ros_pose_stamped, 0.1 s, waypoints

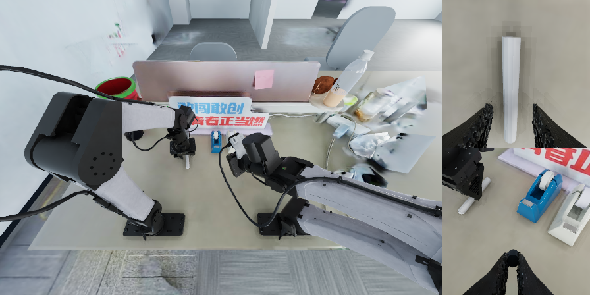R 216 -33 107, 58 52 -63, 61 -79 -9, 11. L 275 157 27, 4 2 -100, 20 -98 -1, 41. Camera -61 2 567, 58 0 -81, 0 -100 0
right_pose: {position: {x: 0.2164, y: -0.0329, z: 0.1075}, orientation: {x: -0.861, y: -0.276, z: -0.390, w: 0.175}}
right_gripper: {position: 0.0112}
left_pose: {position: {x: 0.2745, y: 0.1573, z: 0.0270}, orientation: {x: -0.995, y: -0.102, z: -0.021, w: 0.006}}
left_gripper: {position: 0.0413}

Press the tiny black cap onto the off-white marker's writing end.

right_pose: {position: {x: 0.2168, y: -0.0333, z: 0.1074}, orientation: {x: -0.860, y: -0.276, z: -0.391, w: 0.176}}
right_gripper: {position: 0.0000}
left_pose: {position: {x: 0.2667, y: 0.1554, z: 0.0221}, orientation: {x: -0.996, y: -0.091, z: -0.003, w: 0.004}}
left_gripper: {position: 0.0424}
